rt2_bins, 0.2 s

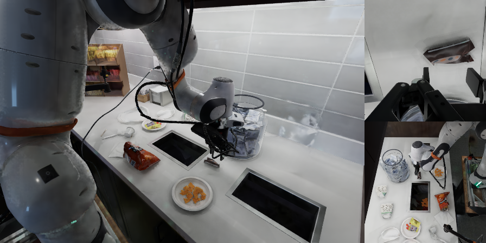R 547 -12 53, 6 1 -100, 7 100 1, 54. Camera 16 -346 574, 60 62 -50, 72 -70 -1

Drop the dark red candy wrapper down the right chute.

0 125 125 129 128 133 124 98
